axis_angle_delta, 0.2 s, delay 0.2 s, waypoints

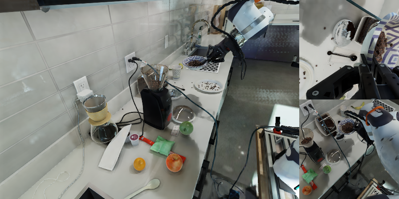R 447 -381 282, 69 9 -72, 68 27 68, 11. Camera 313 533 609, 42 -72 -55, -88 -47 -6

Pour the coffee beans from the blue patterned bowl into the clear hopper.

position: 5.3 8.5 6.6; rotation: -0.43 0.15 0.89 8.5; gripper: 1.1
